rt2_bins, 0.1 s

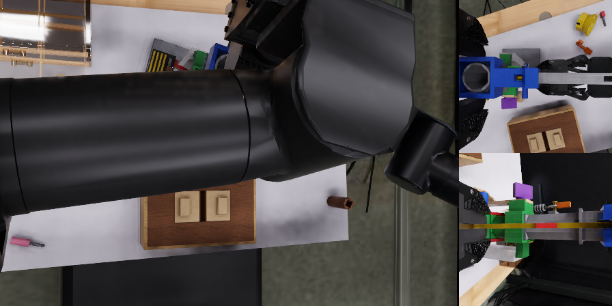R 409 -25 187, 25 94 -25, 97 -25 3, 6. L 420 39 351, 4 -2 -100, -97 26 -5, 50. Camera 292 202 876, 4 -30 -95, -1 -95 30

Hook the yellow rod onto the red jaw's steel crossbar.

0 128 128 128 128 128 128 255 128 128 128 128 128 128 231
